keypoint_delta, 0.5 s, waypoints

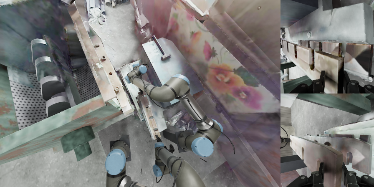R 78 1055 304, 20 58 -79, -24 81 53, 34. L 235 1061 -161, -24 67 70, 23 75 -62, 36. Camera 895, 6 96 27, 100 -6 0

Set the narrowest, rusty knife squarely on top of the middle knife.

R490525491500524520516472484 L511519502487477517501527475
